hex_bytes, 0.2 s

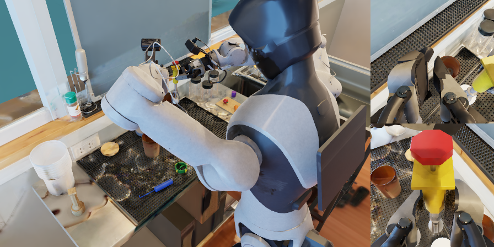R -34 643 1058, -92 26 -31, -32 0 95, 22. L -105 606 1054, -2 35 94, 100 0 2, 0. Camera 903, 0 64 77, 100 0 0

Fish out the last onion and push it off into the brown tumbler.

7D1A5C827800800800FFF84B8E48C57F77FF803FFF
